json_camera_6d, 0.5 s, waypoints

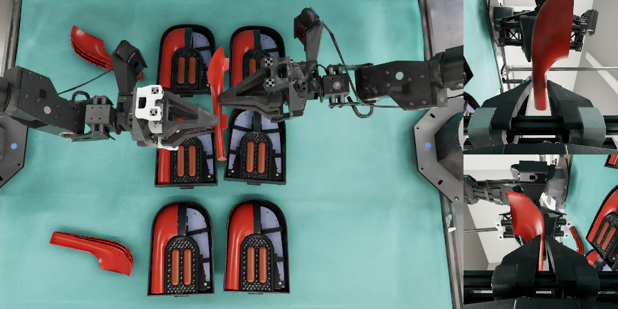R -8 -84 617, -99 8 13, 14 22 96, 4. L -29 -48 602, 100 0 -4, -3 -26 -96, 19. Camera 791, 1 -23 -97
{"right": {"position": [-0.008, -0.084, 0.617], "rotation": [-0.047, -0.972, 0.229, 0.143, 0.220, 0.965], "gripper": 0.004}, "left": {"position": [-0.029, -0.048, 0.602], "rotation": [0.011, -0.964, 0.265, -0.033, -0.265, -0.964], "gripper": 0.019}}

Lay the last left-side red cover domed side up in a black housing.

{"right": {"position": [-0.008, -0.085, 0.615], "rotation": [-0.038, -0.971, 0.235, 0.137, 0.228, 0.964], "gripper": 0.019}, "left": {"position": [-0.028, -0.050, 0.600], "rotation": [0.009, -0.964, 0.265, -0.034, -0.265, -0.964], "gripper": 0.000}}
